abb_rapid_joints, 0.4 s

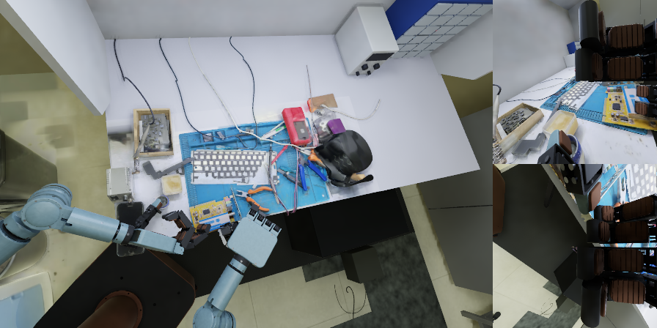R joints 133 -106 15 20 -77 -47 -55, 580 -113 22, 6 -2 -100, -95 32 -6, 0, tips -71 -83 98, -68 -96 101, -39 -86 79, -14 -82 62, 5 -92 53. L joints -99 -100 -84 84 -52 -68 -27, 472 63 70, 88 37 -30, 37 -93 -7, 120, tips -79 56 118, -106 189 104, -82 202 100, -12 83 62, 8 92 53. Camera 474 10 750, 32 -2 -95, 60 -77 22
T_ROB_R: MoveAbsJ [132.6,-106.0,15.4,20.1,-77.2,-47.2,-55.3], vmax, fine, tool0;
T_ROB_R: g_MoveTo 0.0;
T_ROB_R: Set_thumb [-71.3,-82.5,98.2];
T_ROB_R: Set_index [-67.8,-96.1,101.5];
T_ROB_R: Set_middle [-39.5,-86.4,79.1];
T_ROB_R: Set_ring [-14.2,-81.7,61.8];
T_ROB_R: Set_little [5.4,-92.0,53.2];
T_ROB_L: MoveAbsJ [-98.9,-100.3,-83.8,84.3,-51.7,-68.1,-26.6], vmax, fine, tool0;
T_ROB_L: g_MoveTo 119.7;
T_ROB_L: Set_thumb [-79.0,55.7,118.2];
T_ROB_L: Set_index [-106.1,188.8,104.4];
T_ROB_L: Set_middle [-81.6,201.7,100.0];
T_ROB_L: Set_ring [-12.2,82.8,61.7];
T_ROB_L: Set_little [8.3,91.9,53.5];

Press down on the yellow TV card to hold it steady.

T_ROB_R: MoveAbsJ [132.1,-106.2,15.6,20.2,-77.1,-47.5,-55.9], vmax, fine, tool0;
T_ROB_R: Set_thumb [-71.8,-82.1,98.9];
T_ROB_R: Set_index [-67.9,-96.3,101.6];
T_ROB_R: Set_middle [-39.5,-86.6,79.4];
T_ROB_R: Set_little [5.4,-91.9,52.8];
T_ROB_L: MoveAbsJ [-99.2,-99.9,-83.9,84.8,-51.5,-69.7,-27.7], vmax, fine, tool0;
T_ROB_L: g_MoveTo 121.4;
T_ROB_L: Set_thumb [-78.5,55.4,118.2];
T_ROB_L: Set_index [-106.2,189.1,104.3];
T_ROB_L: Set_middle [-81.5,201.4,100.1];
T_ROB_L: Set_ring [-12.1,82.5,61.0];
T_ROB_L: Set_little [8.3,91.7,52.8];
